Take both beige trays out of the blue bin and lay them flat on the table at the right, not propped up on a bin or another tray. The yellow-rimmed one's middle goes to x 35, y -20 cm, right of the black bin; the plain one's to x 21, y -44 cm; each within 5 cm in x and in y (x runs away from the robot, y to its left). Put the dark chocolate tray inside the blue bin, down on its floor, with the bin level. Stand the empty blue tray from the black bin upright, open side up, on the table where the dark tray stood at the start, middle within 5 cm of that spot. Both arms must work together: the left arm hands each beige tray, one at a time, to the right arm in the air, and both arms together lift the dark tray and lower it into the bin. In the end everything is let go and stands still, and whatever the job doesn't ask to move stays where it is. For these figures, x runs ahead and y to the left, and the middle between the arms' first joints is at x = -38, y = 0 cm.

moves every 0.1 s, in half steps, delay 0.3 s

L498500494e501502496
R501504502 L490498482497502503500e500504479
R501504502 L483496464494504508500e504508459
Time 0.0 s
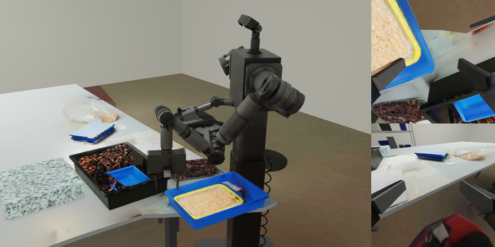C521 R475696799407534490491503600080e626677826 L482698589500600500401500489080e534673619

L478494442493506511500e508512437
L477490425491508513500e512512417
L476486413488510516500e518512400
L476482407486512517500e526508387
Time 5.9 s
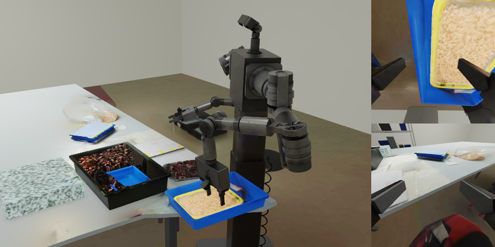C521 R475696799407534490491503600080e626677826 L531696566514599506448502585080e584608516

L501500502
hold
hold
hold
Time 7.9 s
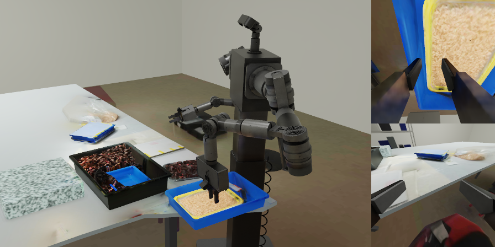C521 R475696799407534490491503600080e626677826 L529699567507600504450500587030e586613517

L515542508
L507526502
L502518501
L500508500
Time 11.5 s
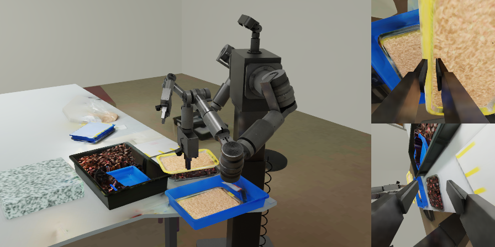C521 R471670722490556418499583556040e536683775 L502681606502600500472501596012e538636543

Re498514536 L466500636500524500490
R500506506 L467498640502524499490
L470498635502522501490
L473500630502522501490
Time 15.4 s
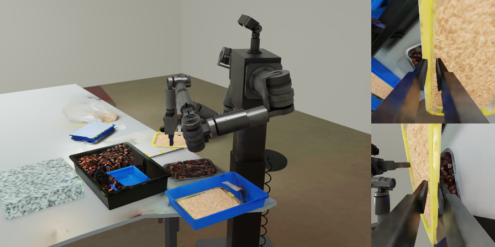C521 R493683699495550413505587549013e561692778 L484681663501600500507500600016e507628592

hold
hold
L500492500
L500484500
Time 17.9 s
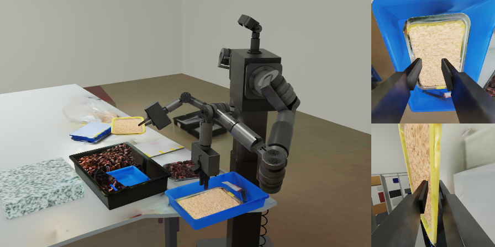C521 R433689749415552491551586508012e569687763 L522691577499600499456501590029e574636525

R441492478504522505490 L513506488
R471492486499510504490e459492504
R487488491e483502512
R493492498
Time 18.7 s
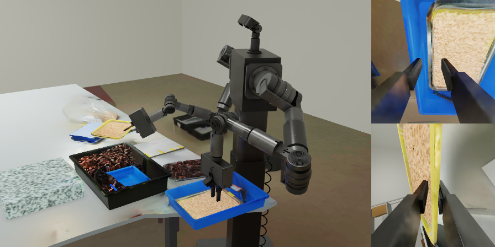C521 R416694743417551521550586488012e551679753 L531696568501600499450501587029e592635521

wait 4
R499506496 L500504500
R498514494499500498490 L499508498
R493536485498500494490e471508528 L499528498
R489556478497500490490e459508536 L500544500501500502500
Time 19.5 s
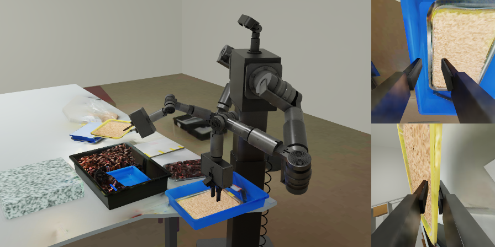C521 R415693742416551521549586488012e550679753 L531696568501600499450501587029e592636521

R484560482499500490490 L504552499
R484560482497500490490 L506554500
R489550485496500487490e456496522 L504548501
R494542494497500482490e450496528 L504542501
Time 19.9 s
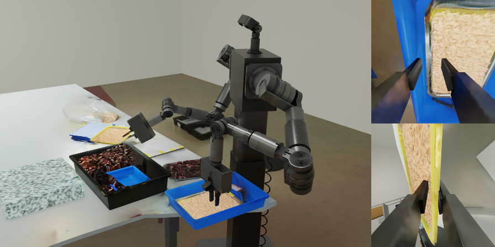C521 R414702739419555520554583486012e545680757 L529702567499600499449500586029e594636522

R489524505500500485490 L502530501e509520510
R493520504498500488490 L504520501e507520508
R494516502498500492490e472498523 L501512504
R498512501498500494490e473502529 L502504501
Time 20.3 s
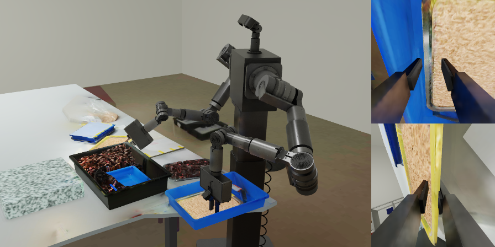C521 R412713736426564518562577483011e538678760 L530712567500600499449500586029e595638523

R496504507
R497502505
hold
hold
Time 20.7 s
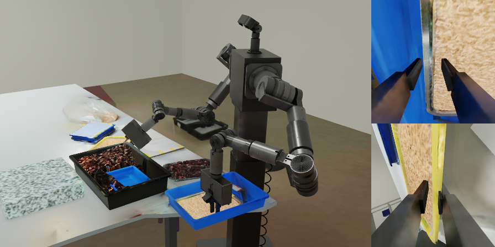C521 R411714736428568517565574483011e533677763 L530714567500600499449501586029e596641524

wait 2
R502502499500500500514 L500498500
hold
R504498499500500500496 L500498500500500500471
R506498498500500500493e488506522 L500498500500500500471
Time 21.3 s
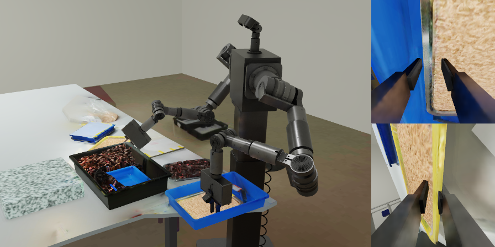C521 R410714736428568517565574483015e532678764 L530714567500600499449501586029e596641524

R511494496e487508527 L500498500500500500490
R513488500 L500500500500500500490
R525484494500500500506 L500500500500500500489e504514507
R534478489500500500506 Le504516507
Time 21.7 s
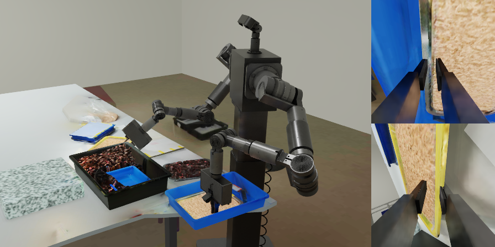C521 R412714736429568517566573482017e532678765 L530714567500600499449501586012e596641524

R542460487498496501500e512514517 L499494504
R545446484499492502500e508516525 L500488500
R544440487498476507500 L498472499
R550448485496462507500 L493458498
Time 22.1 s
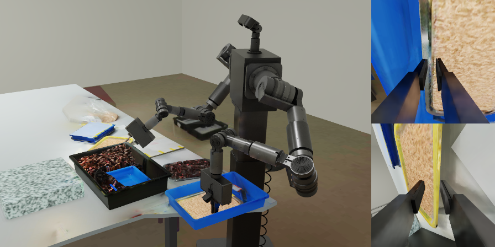C521 R418710735429569517566573482023e534680768 L530713568500600500450501586012e596642524

R556460491496456507500 L484438496
R556468491494450508500 L477422494
R556468493493446511506e529532608 L466410500
R556470498495446510506 L461406503
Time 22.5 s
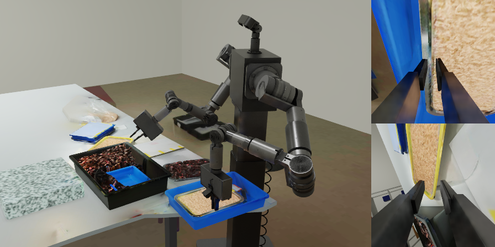C521 R428698730425566499566575495023e539686777 L530707568501600500450501587012e594641524

R552470501497448509500 L452424529499508504490
R553468496495448510500 L444444555501512504490
R552470499495448512500 L437464586501516504490
R552470499495448510500 L432478605501518504490
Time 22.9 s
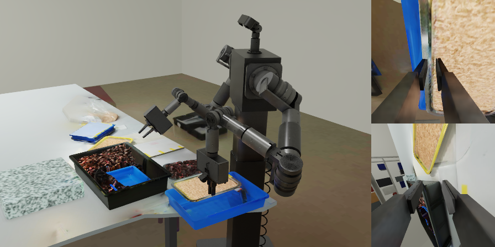C521 R441691725429560464558580518028e544691797 L526690568502600499450502587012e583640525

R553470496496448507505e490484578 L432484613502522501490
R551468497497446509505e484480565 L431484615502522501490
R550466493493446511500 L431484617501522502490
R552468492492448509500 L434486619501522502490
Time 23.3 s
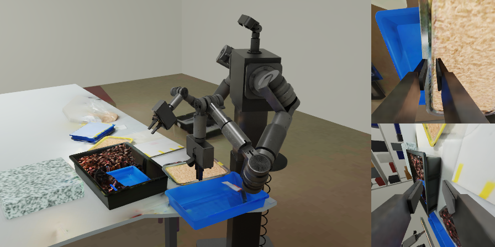C521 R455683721446553434540585535030e543690818 L513683586501600499460501592012e558644534

R550470493496450507500 L443488620502520501490
R546468492497452509500 L451492620502522501490
R533474492496464507500 L459496626501522502490
R519482494497476505500 L466498628500522500490
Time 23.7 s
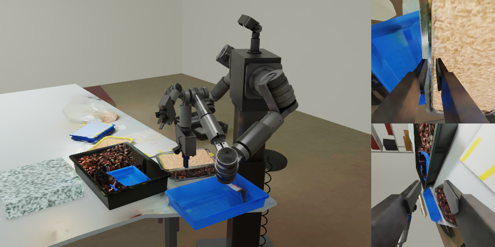C521 R468676719475545415517589542033e538686828 L500681609501600500474501597012e535645551

R510490497499488502500 L468498629502524499490
R499496498 L469498631502524501490e443472599
L472500621500520500490e452468594
L473498617498520501490
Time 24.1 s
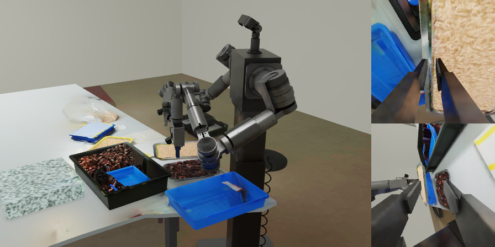C521 R474671717495543410502590543033e532683829 L492681634500600500489500599012e520642571

L482496591500516500490
L490496564502512499490
L495498533502506499490
L501498510
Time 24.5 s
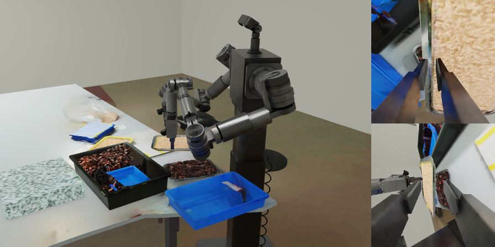C521 R474671717495543410502590543033e531682829 L486682657500600500503500600012e511637589

L502498506
L501498504
L503498503
hold
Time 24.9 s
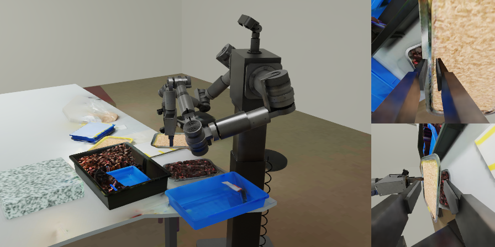C521 R474671717495543410502590543033e531682829 L484682663500600500506500600012e509635595

hold
hold
hold
R507504496
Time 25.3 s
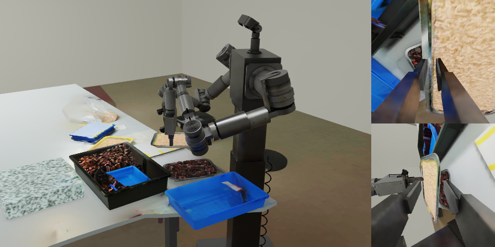C521 R474671717495543410502590543033e532683829 L484681664500600500506500600012e509635595

R514506490
R537518472
R559528459498502499500
R569534452
R568534450
R551530449
R532524453
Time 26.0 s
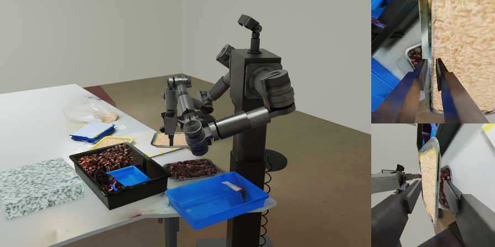C521 R482675711493543410502590543033e537686827 L484681664500600500506500600012e509636595

R518514463
R511510474
R505506488499500498468
R503502497499500498468
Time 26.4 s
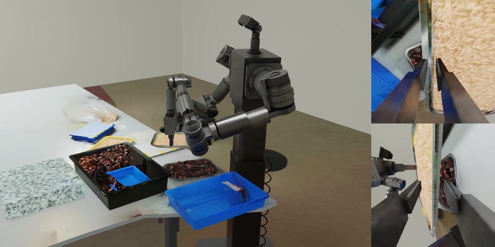C521 R491681702494542410502591542033e543689822 L484681664500600500506500600012e509636595

R500500500500500500487
R500498500500500500489
R500500500500500500489
R502500499499500498489
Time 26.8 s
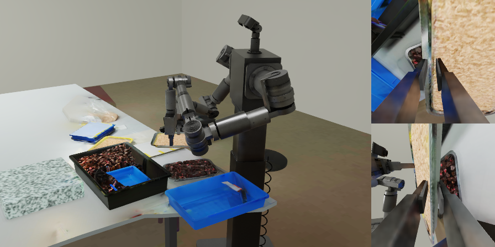C521 R492682699494543410503590543013e544690821 L484681663500600500506500600012e509636595

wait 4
L500500500500500500518
L500500500500500500518
L500500500500500500508
hold
hold
hold
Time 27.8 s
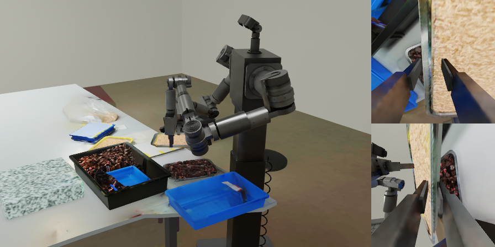C521 R492683700495543410504590543012e544690821 L484681663500600500506500600029e509635595

L500492500
L500484500
L498460501
L498438501
R494502506500502500490 L498444494501492502500
R490502514 L500460487500484500500
R470504547501508502490 L502480479501480498505
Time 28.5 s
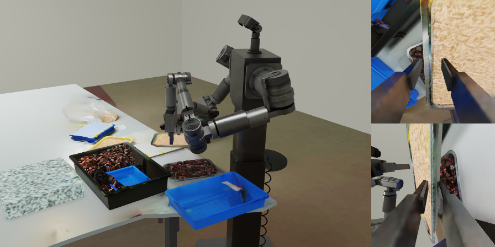C521 R492683700495543410504590543012e544690821 L485676663501600500507500600029e508633595

R450506576501516502490 L503494474503476497505
R434510600502520499490 L504504472501472498505
R428510612502520499490 L504508472501470498500
R424510620502522499490 L504520474503468495508
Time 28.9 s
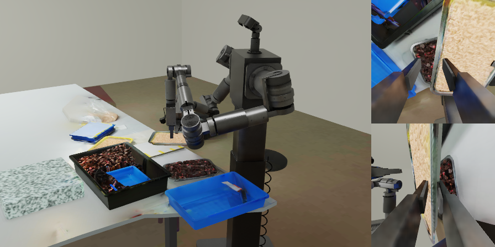C521 R488682705491542410505591541012e545690824 L485669661501600501494499600033e507630594

R426514619502522499490 L504530474503466495507e515520466
R426514619502522501490e526486544 L504536474503466495508e517522466
R424512620502522501490e524488539 L504538472501466496507
R431512617500524500490 L506538473503464495509
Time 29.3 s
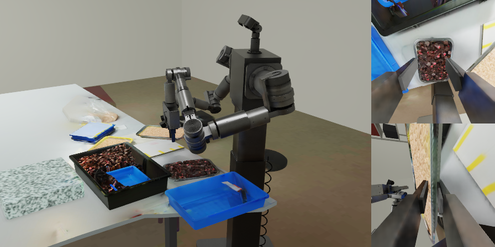C521 R473683728477542412511591540012e550687837 L486671655504600503471498596043e509633589

R438514619500524500490 L506540473502464493507
R457524618502522499490 L506540473502464493509
R467530617501522498490 L505538475503466495507
R474534619501522498490 L506538473503466495509
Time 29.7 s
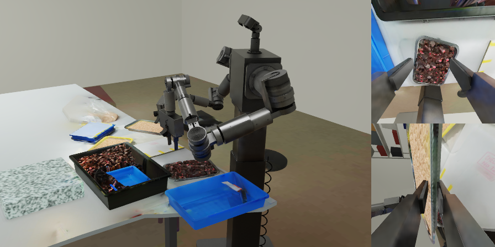C521 R457685752463542417517591538012e555684846 L487679650506600506446498584056e513639583

R478536618502522499490 L506538473503464495507
R479536617501524498490 L506540473503464495508
R479536617501524498490 L506540473500466494507
R479532615500522500490e535496506 L506532477501472496505e521514475
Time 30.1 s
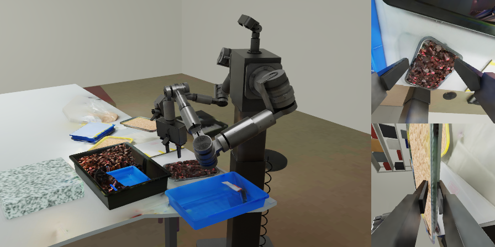C521 R450690776450542424522591535012e564681853 L487686645507599510426499567070e519646577

R480532611499522498490e528498502 L504522484501480498500e516508478
R485526582499516498490 L503510489499490498500
R492518557500510500490 L501504498
R496510528499506498490
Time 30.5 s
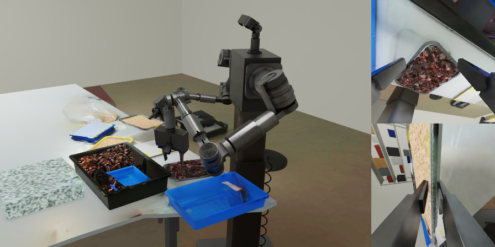C521 R444697801438542434528591531012e571679857 L488693641508599513412500548079e524651573

R499504509
hold
hold
hold
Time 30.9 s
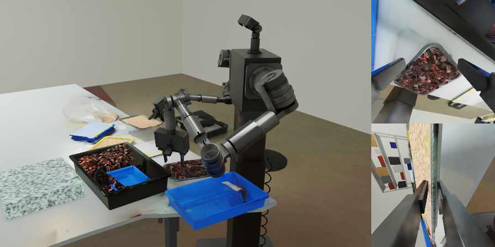C521 R443701811434543438532590529012e574678857 L488694640508599513411501545079e525651571

hold
R498506499
R498514499502500499490
R493534498507500496490
R489552497508500491490
R491546497508500491490
R494538495508500491490
R497528497506500492490
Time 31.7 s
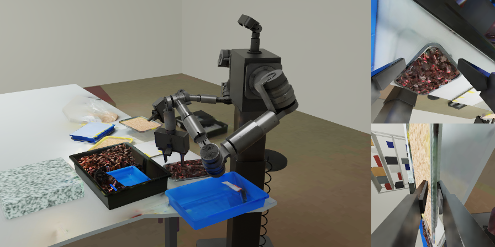C521 R442706811435547440534588532012e573678857 L488694640508599513411501545079e525651571

R495522497506500494490
R497516497505500494491
R498510499503500497492
R498506501502500499492
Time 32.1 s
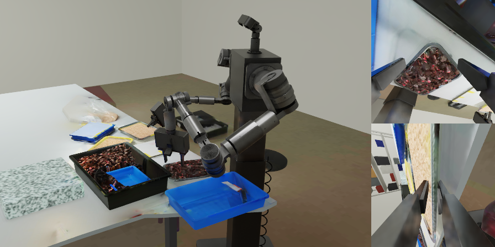C521 R441714811438553443539585536010e569679856 L488694640508599513411501545079e525651571

R500502500502498499493
hold
hold
hold
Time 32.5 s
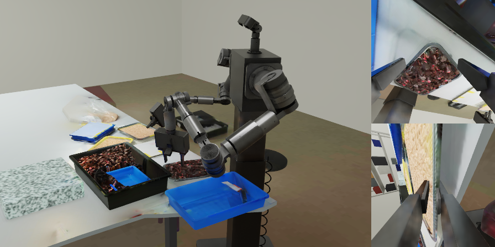C521 R440714810439555443541583537009e568679856 L488694640508599513411501545079e525651571

hold
R502502499500500500514
R502500499500500500506
R501496502
R504500505
R509496508500500500505
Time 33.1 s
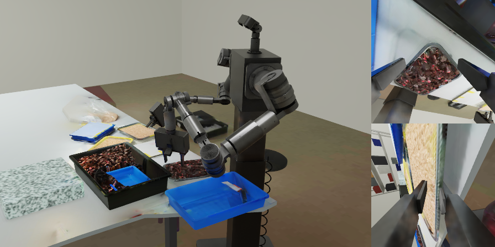C521 R439714810439555443540584538016e567679857 L488694640508599513411501545079e525651571

R514494510500500500505
R520488519499500498505
R526482523
R530466522
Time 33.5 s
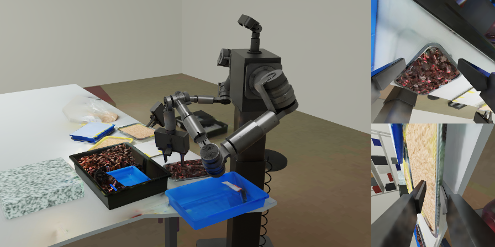C521 R441713811439555443540583538019e569678858 L488694640508599513411501545079e525651571

R535452519
R536454483502494501500
R539460448502488501500
R540470412502482501506
